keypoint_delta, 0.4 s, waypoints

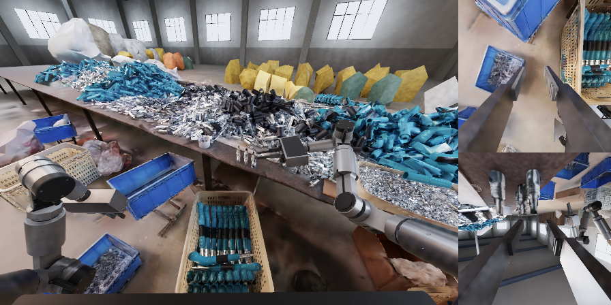R 134 378 544, -96 27 12, -12 0 -99, 31. L -398 504 333, 0 96 28, 100 0 1, 27. Base. Camera 448, 0 56 83, 100 -1 0

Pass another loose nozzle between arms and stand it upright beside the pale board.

R530376475537578497552595488 L500500500505501500496501500 B500500500
